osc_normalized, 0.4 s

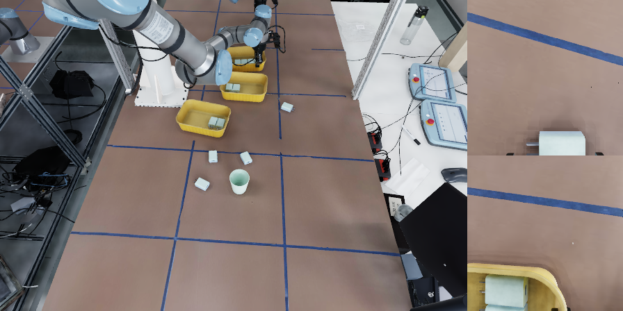R 484 160 54, -2 10 -99, 16 -98 -11, 8. L 489 589 39, 0 0 -100, 27 -96 0, 78. Camera 440 -1126 1017, -4 57 -82, 100 6 -1

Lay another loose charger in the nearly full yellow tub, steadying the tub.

[0.000, 0.000, 0.000, 0.000, 0.000, 0.000, 1.00, 0.001, 0.004, -0.077, 0.000, 0.000, 0.000, -0.77]
